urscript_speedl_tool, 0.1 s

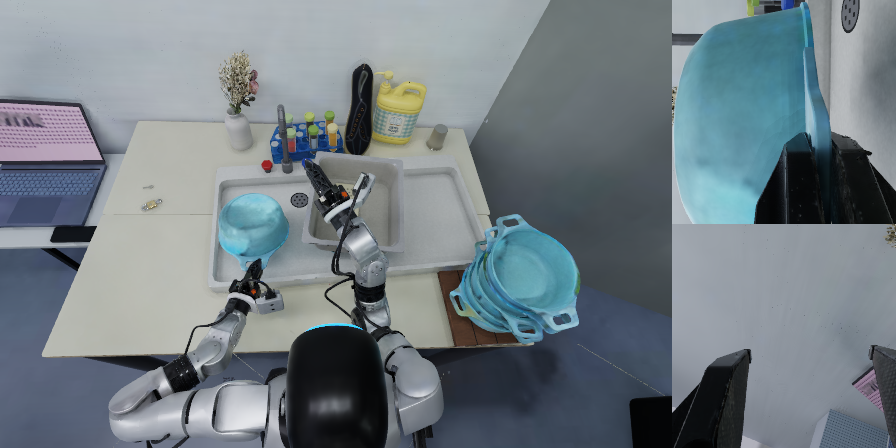R -21 495 417, -55 -24 80, 11 93 35, 44. L -144 730 320, 24 18 95, 3 98 -20, 5. Camera 868, 5 86 51, 100 -5 0

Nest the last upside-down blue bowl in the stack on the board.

speedl(in_tool([0.000, 0.000, 0.000, 0.00, 0.00, 0.00]), a=5) # right
rq_move(117) # right
speedl(in_tool([0.015, -0.107, 0.019, 0.26, 0.19, -0.38]), a=5) # left
rq_move(255) # left
